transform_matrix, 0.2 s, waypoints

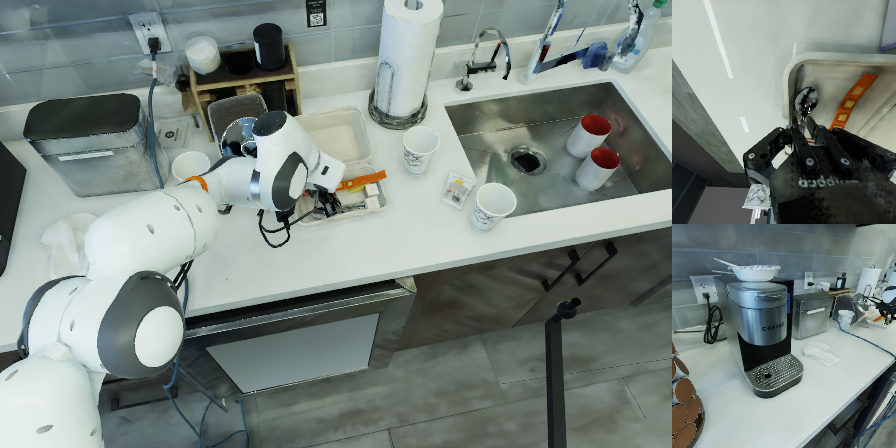R 645 -445 27, 0 -37 -93, 100 7 -3, 22. Camera 40 -329 962, 51 -9 -85, -18 -98 0
matrix: -0.078 0.997 0.002 0.645 0.925 0.073 -0.373 -0.445 -0.372 -0.027 -0.928 0.027; gripper: 0.022

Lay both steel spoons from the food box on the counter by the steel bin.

matrix: -0.068 0.997 0.021 0.653 0.924 0.071 -0.376 -0.452 -0.376 -0.006 -0.927 0.021
